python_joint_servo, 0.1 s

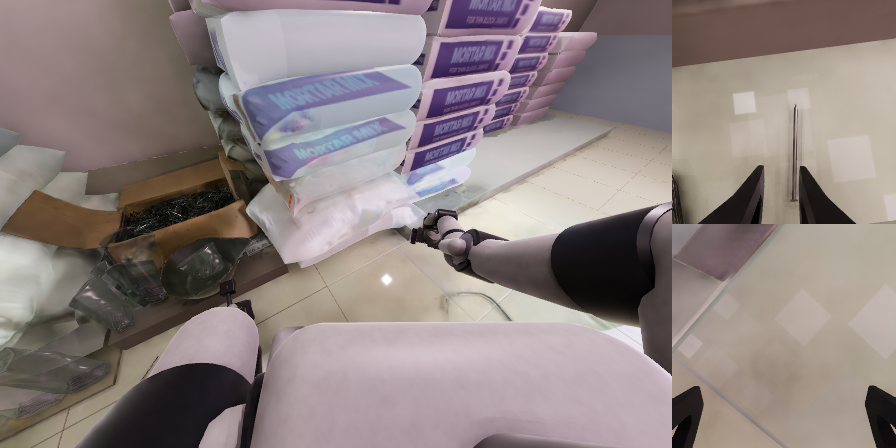R joints -30 -1 28 -40 -10 49 -4, 590 -329 81, 33 -11 -94, -30 -95 0, 89. L joints 44 12 32 -130 15 54 -7, 319 393 60, 52 22 -83, 37 -93 -1, 19. Torso joints 19. Base. Camera 66 61 739, 71 0 -71, 0 -100 -1
right.servo_j([-0.523, -0.023, 0.497, -0.701, -0.174, 0.852, -0.063])
right.gripper.move(0.089)
left.servo_j([0.760, 0.210, 0.550, -2.266, 0.259, 0.951, -0.114])
left.gripper.move(0.019)
torso.move(0.019)
base.move(0.000, 0.000, 0.000)

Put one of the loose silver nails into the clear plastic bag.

left.servo_j([0.747, 0.210, 0.546, -2.250, 0.259, 0.947, -0.114])
